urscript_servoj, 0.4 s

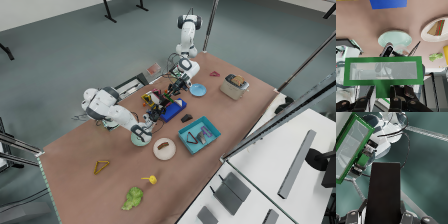R joints -8 35 25 -139 103 61 62, 359 -149 337, -1 71 71, -54 -60 59, 45. L joints -77 0 26 -128 -97 142 -61, 326 -49 328, -7 -88 -46, 100 -8 -1, 22. Camera 871 -572 1204, -40 38 -83, 68 73 0
servoj([-0.1414, 0.6125, 0.4367, -2.4327, 1.8045, 1.0667, 1.0755]) # right
rq_move(119) # right
servoj([-1.3462, 0.0005, 0.4464, -2.2341, -1.6855, 2.4798, -1.0589]) # left
rq_move(189) # left

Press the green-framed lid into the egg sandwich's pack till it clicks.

servoj([-0.2157, 0.5208, 0.4416, -2.6368, 1.9020, 1.2423, 1.3277]) # right
rq_move(240) # right
servoj([-1.3498, 0.0270, 0.4482, -2.2032, -1.6516, 2.4984, -1.1162]) # left
rq_move(254) # left
